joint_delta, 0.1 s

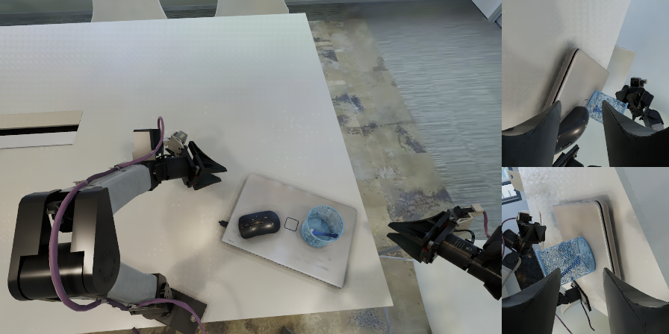R joints -27 113 72 -45 -63 6, 358 -240 91, 43 78 -46, -23 -39 -89, 41. L joints 26 95 44 -6 54 -43, 343 230 80, 64 -58 -49, 41 -28 87, 41. Camera 95 34 702, 43 17 -89, 37 -93 0

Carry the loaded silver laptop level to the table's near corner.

R497523489494542471501 L507521501500472541501
